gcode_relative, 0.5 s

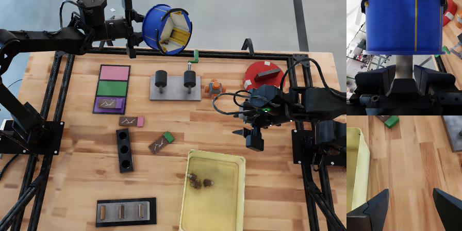R 39 -188 120, 7 57 -82, 99 -11 1, 49. L 319 86 226, 34 -91 -22, -54 0 -84, 30. Camera -232 -10 863, 37 3 -93, 4 -100 -1

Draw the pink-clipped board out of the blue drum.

T1 G91 G1 X-0.3 Y-1.5 Z0.1 A-0.1 B-0.1 C0.0 S50.0
T2 G91 G1 X-16.1 Y-15.4 Z-1.7 A1.0 B-1.7 C-2.6 S0.0
